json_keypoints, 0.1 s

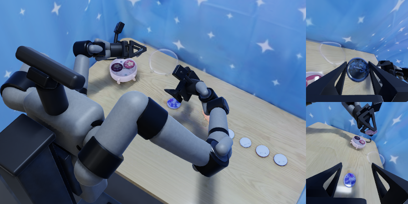R 477 -40 140, 7 92 -39, 95 6 31, 79. L 538 147 164, 75 -61 -25, -31 -65 69, 57. Camera -330 -496 1177, 52 35 -78, 56 -83 0
{"right": {"points": [468.4, -150.2, 187.1, 430.3, -42.9, 124.9, 524.0, -37.4, 155.2]}, "left": {"points": [447.9, 220.7, 193.2, 525.9, 121.7, 190.5, 549.6, 172.1, 136.8]}}

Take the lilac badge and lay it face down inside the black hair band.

{"right": {"points": [473.0, -146.3, 183.3, 432.7, -50.4, 105.6, 528.4, -41.8, 129.7]}, "left": {"points": [458.4, 234.1, 195.8, 550.2, 161.3, 164.2, 556.8, 188.7, 141.2]}}
